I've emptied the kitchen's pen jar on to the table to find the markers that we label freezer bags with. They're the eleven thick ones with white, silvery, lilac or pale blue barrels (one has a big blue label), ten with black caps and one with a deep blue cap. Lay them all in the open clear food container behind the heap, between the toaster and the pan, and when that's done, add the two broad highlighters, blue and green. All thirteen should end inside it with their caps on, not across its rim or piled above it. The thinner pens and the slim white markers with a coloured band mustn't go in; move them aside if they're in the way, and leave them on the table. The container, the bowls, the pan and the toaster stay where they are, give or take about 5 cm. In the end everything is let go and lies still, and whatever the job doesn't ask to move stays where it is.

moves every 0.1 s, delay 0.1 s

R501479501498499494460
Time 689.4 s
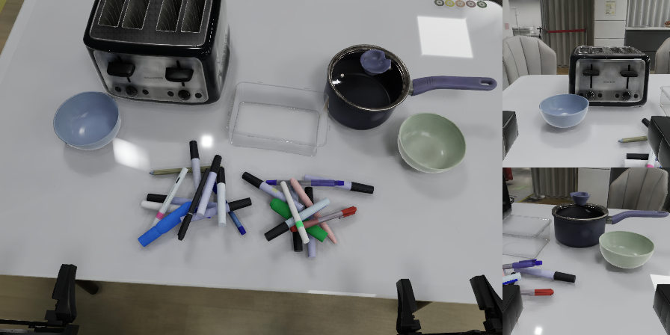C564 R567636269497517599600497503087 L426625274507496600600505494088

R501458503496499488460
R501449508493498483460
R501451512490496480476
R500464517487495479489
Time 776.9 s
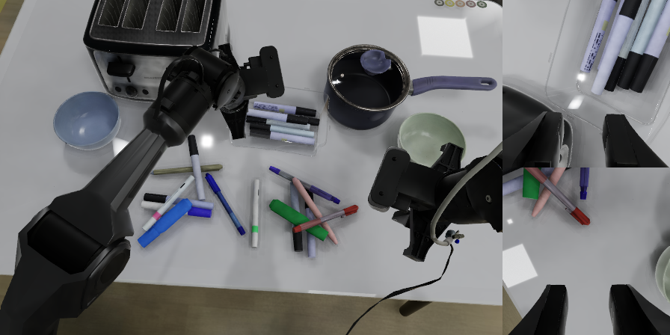C564 R557631295496597525542479588026 L495645353518586547517544412025

L485506486490478492500
L485507486490477492500
L486508485490477492500
L486509485490477493500
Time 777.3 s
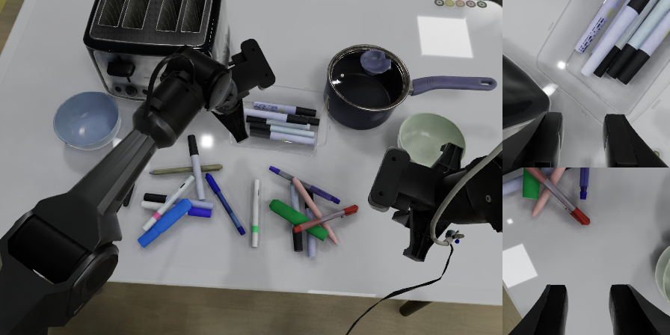C564 R557631295496597525542479588026 L491645349515589543544533416025

L485509486490477493500
L485510486490477494500
L484510485491477494500
L485510485491476495500
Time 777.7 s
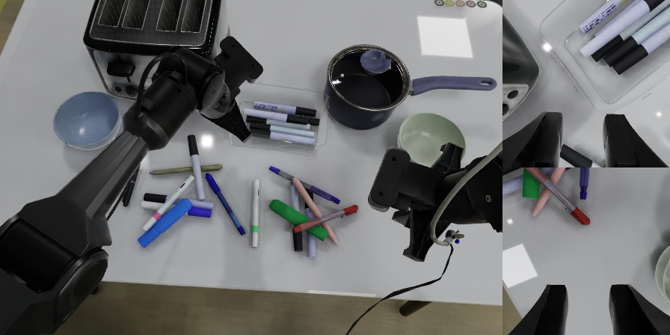C564 R557631295496597525542479588026 L488644345512591539567522429025

L485511485491476495500
L484511485491476496500
L482512484491477496500
L482513484491476496500
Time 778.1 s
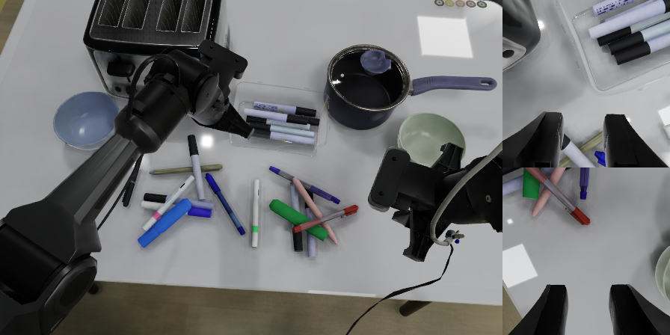C564 R557631295496597525542479588026 L485644341510593536585511449025

L481514484492476496500
L481515484492476497500
L481516483492476497500
L482518484492476498500
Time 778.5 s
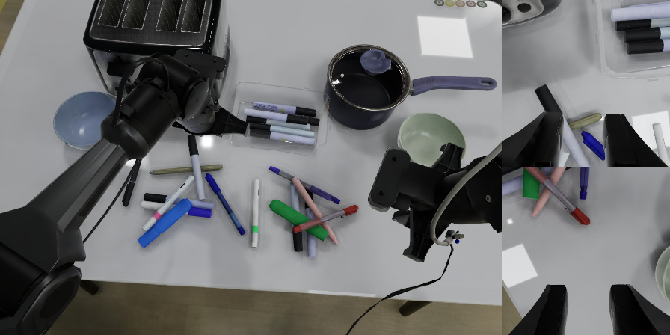C564 R557631295496597525542479588026 L480644336508594532596501474025

L481520484491476498500
L482524487491477500500
L483527489491480501500
L485527490492484502500
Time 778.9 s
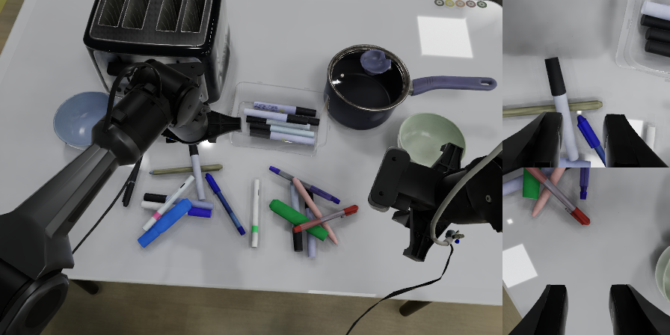C564 R557631295496597525542479588026 L477646332505596529600494501025

L487527492493489504500
L488526495494493504500
L490525498495496504500
L490526498495497505500
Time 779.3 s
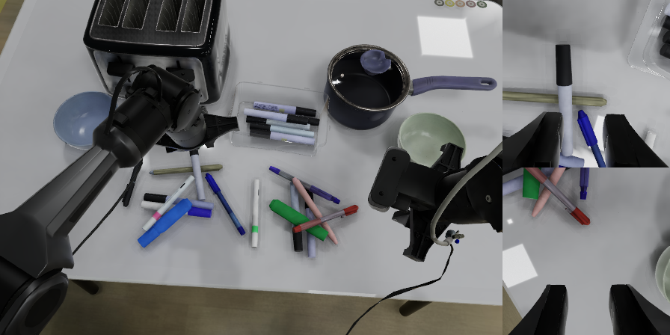C564 R557631295496597525542479588026 L476649331504596526599492514025

L490528498494497505500
L490529497494497505500
L490527497494498506500
L490524496494500506500
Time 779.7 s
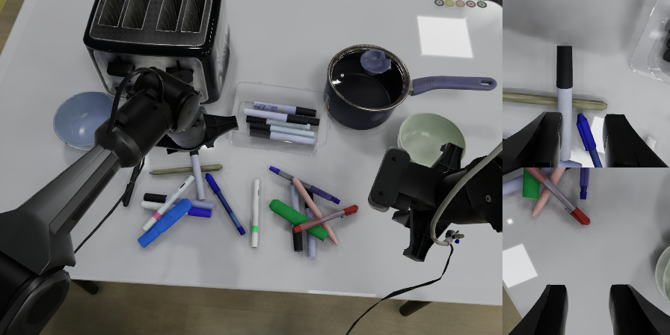C564 R557631295496597525542479588026 L475651331504596526598491518025

L491522496495501506500
L491521496495501506500
L491521496495501506500
L492517496495500505500
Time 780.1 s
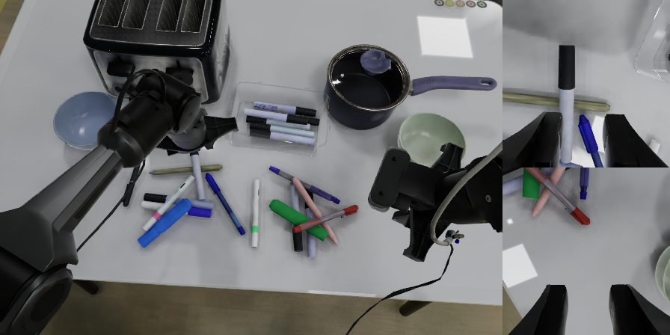C564 R557631295496597525542479588026 L475653331502597525598493519025

L494511497497500503500
L496505497
L497502498
L499500499
